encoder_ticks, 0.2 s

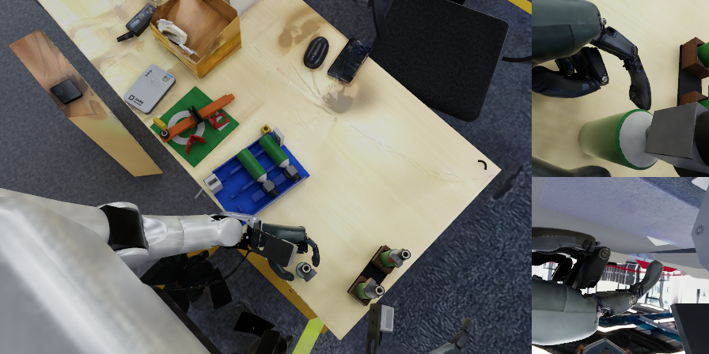R joints 19 11 -9 -118 88 4 -7, 323 -330 174, 55 -15 -82, 81 -14 57, 97, tips 24 51 126, -1 198 134, -23 94 76, -48 99 82, -69 120 74. L joints -16 -13 -24 -34 -33 -9 -37, 271 -71 64, -33 -89 -30, -94 34 3, 51, tips 19 -61 77, 11 -151 142, -18 -102 65, -33 -120 76, -54 -128 64. Camera 180 -41 901, 23 20 -95, 66 -75 0
2267,2169,1944,711,3055,2093,1971,97,24,51,126,-1,198,134,-23,94,76,-48,99,82,-69,120,74,1863,1905,1770,1664,1676,1946,1623,51,19,-61,77,11,-151,142,-18,-102,65,-33,-120,76,-54,-128,64

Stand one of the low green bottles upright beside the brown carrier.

2267,2169,1944,711,3055,2093,1971,97,24,51,126,-1,198,134,-23,94,76,-48,99,82,-69,120,74,1865,1904,1769,1666,1675,1950,1622,62,19,-61,77,11,-153,142,-18,-102,65,-33,-120,76,-54,-128,64
